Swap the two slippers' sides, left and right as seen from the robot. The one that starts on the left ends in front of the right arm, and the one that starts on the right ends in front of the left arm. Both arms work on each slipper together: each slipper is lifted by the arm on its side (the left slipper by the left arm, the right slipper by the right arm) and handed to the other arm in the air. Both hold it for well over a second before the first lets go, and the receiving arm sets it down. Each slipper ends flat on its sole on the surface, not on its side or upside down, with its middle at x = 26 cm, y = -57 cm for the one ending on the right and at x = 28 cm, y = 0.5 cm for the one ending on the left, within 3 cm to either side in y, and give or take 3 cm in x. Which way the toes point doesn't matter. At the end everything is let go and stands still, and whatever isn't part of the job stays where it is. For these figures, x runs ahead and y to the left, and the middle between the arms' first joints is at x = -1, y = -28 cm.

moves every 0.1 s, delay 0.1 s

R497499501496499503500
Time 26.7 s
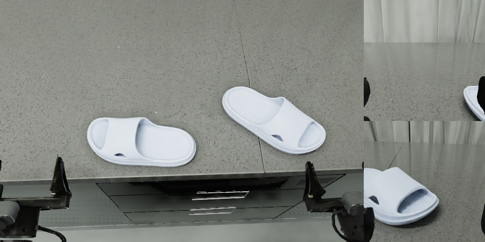C563 R572638301495513599600497505100 L430631299496498600600505504100

R495499501493498506500
R490497503484497511500
R486489505478496516500
R484482507474499518500
R484482509472502519500
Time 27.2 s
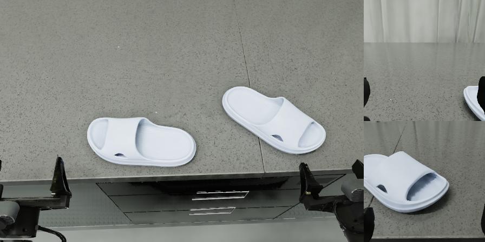C563 R569642301490534594599511507100 L430631299496498600600505504100

R486485512472505516500
R487486514473507514500
R488487516474512510500
R493488514483512504500
R496488518482516502500
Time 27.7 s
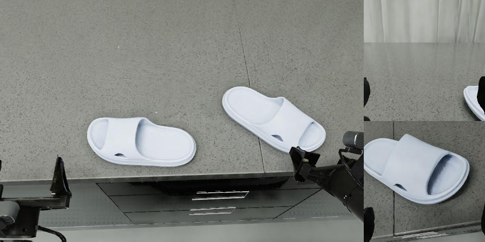C563 R562640305485566573594533490100 L430631299496498600600505504100

R495487524481521499500
R491487529479525497500
R491488528484526494500
R493489525489525492500
R498490518494519491500
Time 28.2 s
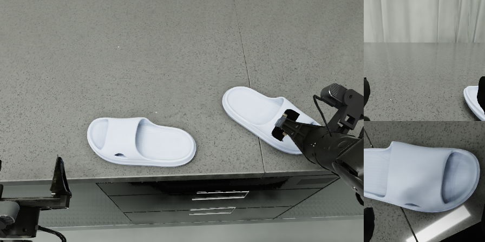C563 R556639314503585552585525453100 L430631299496498600600505504100

R503488513498514492500
R508488507500508492500
R511487504501504493500
R512486502502502494500
R513486501502502494500
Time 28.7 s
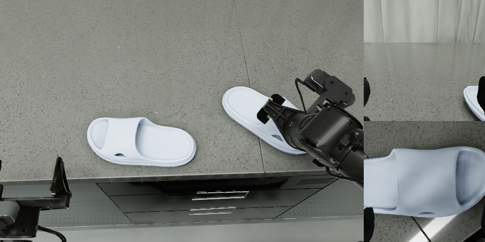C563 R553640318513588546578520441100 L430631299496498600600505504100

R513486501502502494500
R513486501502502494500
R511489500501501495500
R508493499501501496500
R505495499
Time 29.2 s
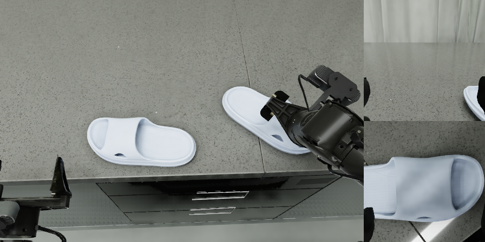C563 R555637319517587547578517440100 L430631299496498600600505504100

R503497499
R501498499
hold
hold
hold
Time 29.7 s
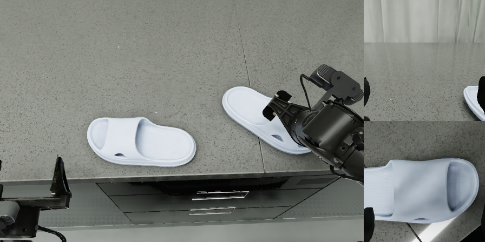C563 R556636319518586547578516440100 L430631299496498600600505504100

hold
R499504504
R498508508500499500500
R499520516500498500500
R501531522499497500500
R503537522499497500500
R504536519499497499500
R503527514
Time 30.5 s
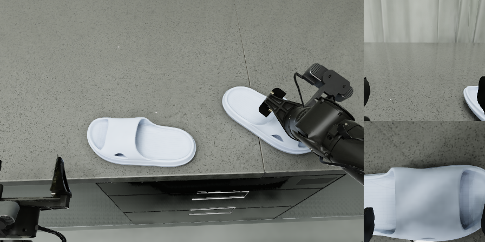C563 R556644325517586548579517441100 L430631299496498600600505504100

R503520510
R502513505
R501509502
R501507500
R501507500
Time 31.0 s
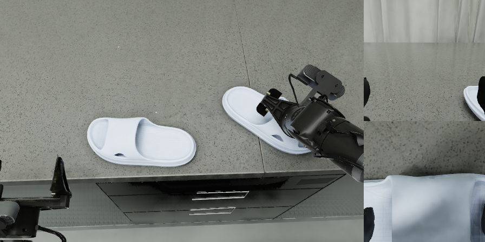C563 R557648328517586549580517443100 L430631299496498600600505504100

R501507499
R501507499
R501505499
R501503500
hold
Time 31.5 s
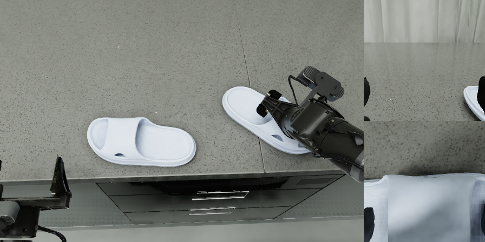C563 R557650328517586548580516443100 L430631299496498600600505504100

hold
hold
hold
R499500499500500501460
R499500499500500501460
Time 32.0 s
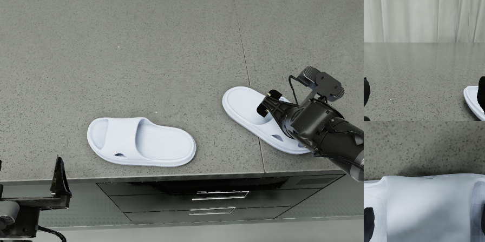C563 R557650328517586548580516442093 L430631299496498600600505504100

R499500499500500500460
R500500500500500500460
R500500500500500500460
R500500500500500500460
hold
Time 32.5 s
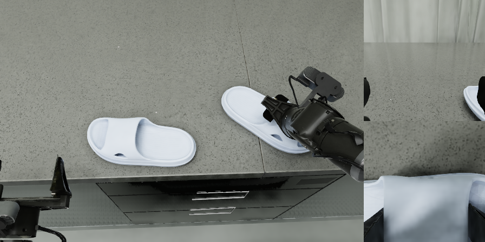C563 R557650328517586548580517442069 L430631299496498600600505504100

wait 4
R500491500 L501498501496500502500
R499482500500499500490 L501497502492501503500
R483467502500490500490 L506491506483503507500
R466454506501482501490 L510480508478506510500
R450452509502473501490 L518473511476512512500
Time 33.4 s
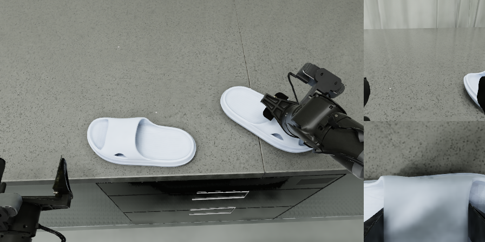C563 R555646328515587547583514446069 L430634300498513599600508501100

R442457509502467501490 L523473512475516513500
R440465508501464501490 L528474513476520512500
R440471508501463501490 L531474514478523511500
R439473508501463502490 L535473515481527508500
R438474508502463502490 L540470516484532505500
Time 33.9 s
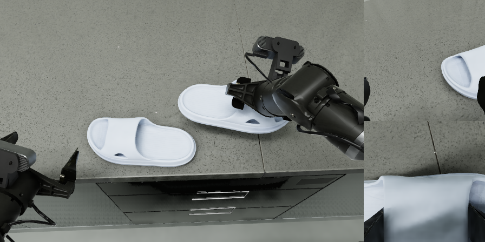C563 R534633332493588547598514488069 L440626305514550586594521473100

R435474508502464503490 L544467515488535503500
R432474508502464504490 L546466514490536501500
R436475506503470505490 L540469511493532499500
R441477504503475506490 L536472507495529497500
R455479502503484506490 L530476502498522496500
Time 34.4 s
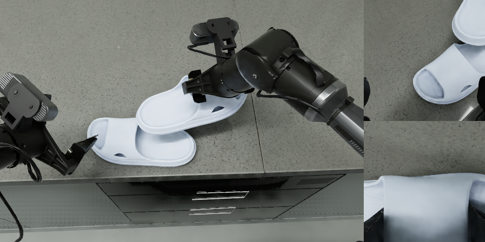C563 R510630336474590536593514534069 L452618313541567563572519433100

R466480501503490506490 L525479499499517495500
R478479499503495507490 L519482495500511494500
R485478498503497507490 L516483493500508494500
R488478497503498508490 L515484492501506494500
R489478497503499508490 L514485492501505495500
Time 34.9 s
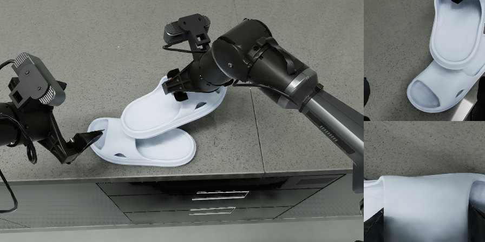C563 R502630338471590532589513544069 L456616315549569554562516424100

R490478497503499508490 L514485492501505495500
R490478497503499507490 L513485492501505494500
R492480497503499506490 L511488493501504495500
R494483498503499505490 L508492494501503497500
R497489499502500503490 L504495496
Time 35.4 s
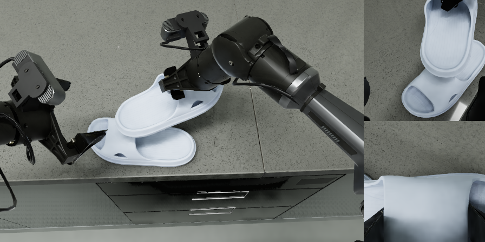C563 R500627337467589533588516545069 L458614314553567552560514421100

R498494500 L502497498
R499497501
hold
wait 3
L505504501498501500500
L510508501496503499500
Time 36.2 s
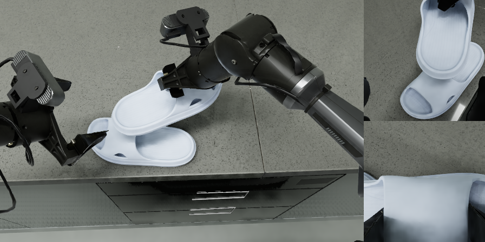C563 R499625337465588534588517545069 L459613313554566552560514421100

L518517504490506498500
L524526509485509498500
L528533514486508498500
L530536516489506498500
L527532515494502499500
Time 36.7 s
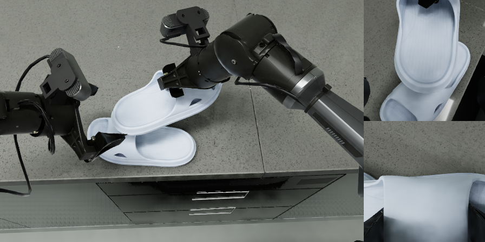C563 R499625337465587534588517545069 L468620316560571537550502414100

L523529513497500499500
L516522508
L511516505
L506510501
L503506499
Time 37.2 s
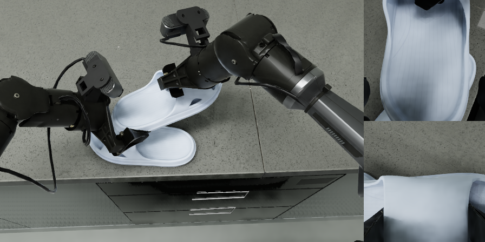C563 R499625337465587534588517545069 L476629320562571534550498413100

L501505498
L500504497
L500504497
L500504497
L500503498
L499502499
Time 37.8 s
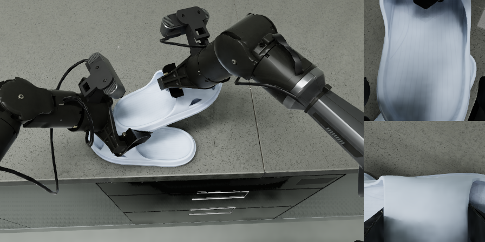C563 R499625337465587534588517545069 L477630320562571534550498413100

hold
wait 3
L500500500500500501460
L500500500500500501460
L500500499499501500460
L500500499499501500460
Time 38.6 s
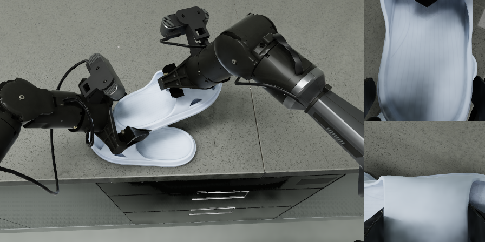C563 R499625337465588534588517545069 L476630320561571534550498413088

L500500499500501500460
hold
hold
hold
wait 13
R500500500500500500532
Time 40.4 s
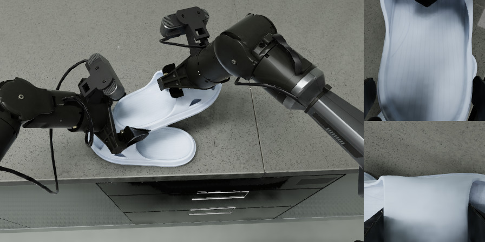C563 R499625337465588534588518545069 L476630320561571534550498413088

R500500500500500500532
R500501500500500500526
R501502498499500500507 L500498502
R502503498 L500498502
R502503498 L500498502
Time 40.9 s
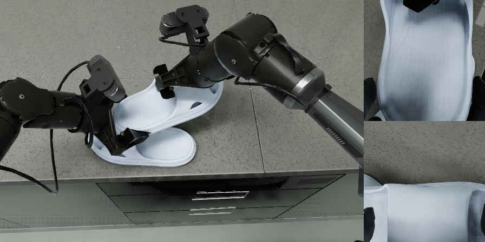C563 R499624337464587535588518545099 L476631320562572532548497412088

R502503498 L500498502
R506494494 L500498502
R510484491 L500498501
R525478475504495499500
R538476461509490499500
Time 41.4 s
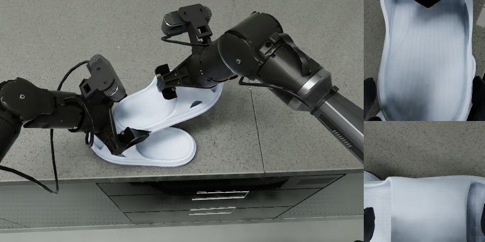C563 R500621335464586535587518546099 L477631320562572533549497413088

R548489449516484499500 L491498497500497500490
R550504445521479500500 L482497494500494501490
R543514452520480500500 L461498488500485501490
R536515460517483500500 L445500482499477501490
R523511474511489500500 L437504479499471501490
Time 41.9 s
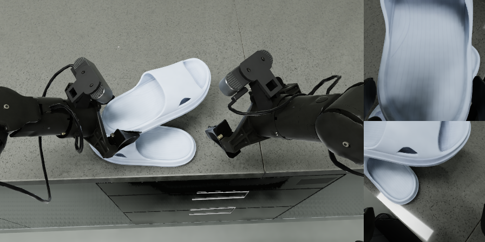C563 R520617312453577544573505568099 L469630318558571540558499419088

R515509484506494500500 L437507478499467501490
R505508495 L438512479498465500490
R500508501 L438515481498464500490
R496509505 L436522481498464500490
R496509506497501499500 L435527481498465501490
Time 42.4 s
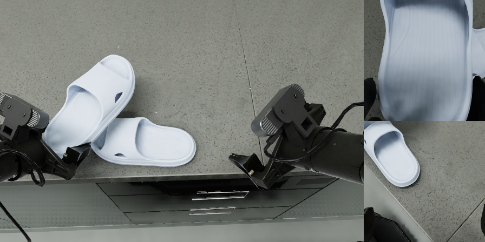C563 R527617305448571547567498575099 L443632309532571563590499456088

R496509506497501499500 L447537485498473501490
R495509506497501499500 L461543489498481500490
R496509506497501499500 L478541496499490500490
R497507505497501499500 L488536500500495501490
R498505502 L494529502
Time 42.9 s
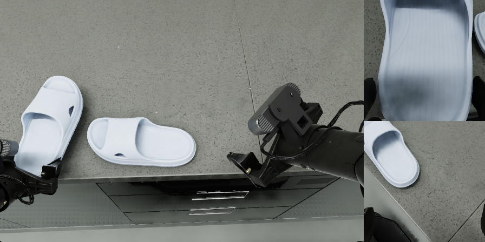C563 R526619306449573546567499574099 L427647303509571570599500487088

R499502501 L496524502
L498519502
L499516501
L499514501497501498490
L500513500497501498490
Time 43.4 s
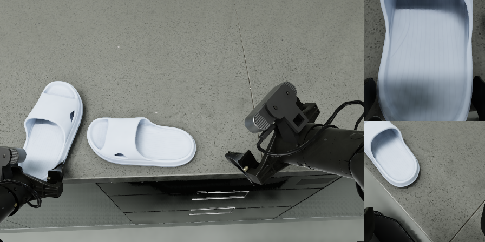C563 R526620306450573546567500574099 L426653303507570571599502489088

L500510500497501498490
L499508499497501498490
L500507499497501498490
L501507499497501498490
L502507498497501498490
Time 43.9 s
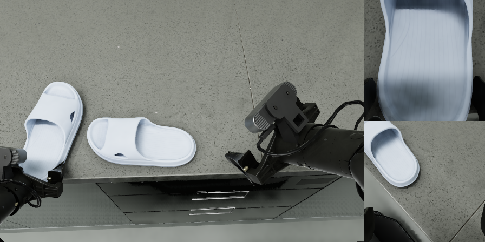C563 R526620306450573546567500574099 L425654304507569572599502488088

L502507498497501498490
L502506499497501498490
L501504499
hold
hold
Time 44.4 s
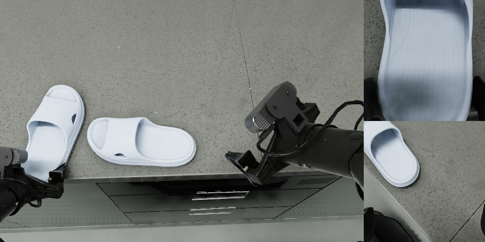C563 R526619306450573546567500574099 L425656304508571570599500488088

hold
hold
hold
hold
hold
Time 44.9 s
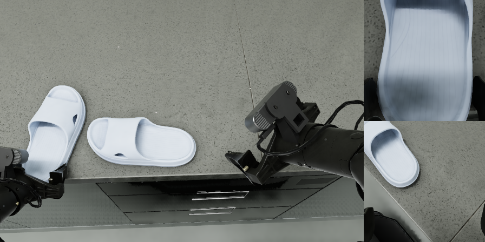C563 R526619306450573546567500574099 L426656303509571569599500487088

hold
L500499500500500500514
L500499500500500500513
L500500500500500500510
hold
hold
